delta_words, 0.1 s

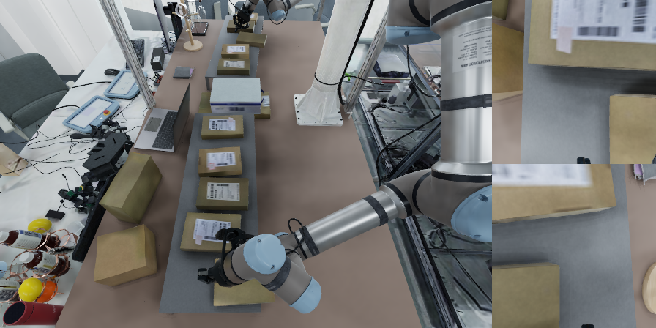R -70 748 1677, -49 86 10, -85 -50 18, 0. L -112 746 111, -50 86 -3, 86 51 5, 1. Camera 918, 0 81 58, 100 0 0

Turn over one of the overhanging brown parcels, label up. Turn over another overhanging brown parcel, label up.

R right 65 up 18 near 13 tipaway 1 tipleft 3 open 41 L right 60 up 17 away 3 tipleft 1 open 40
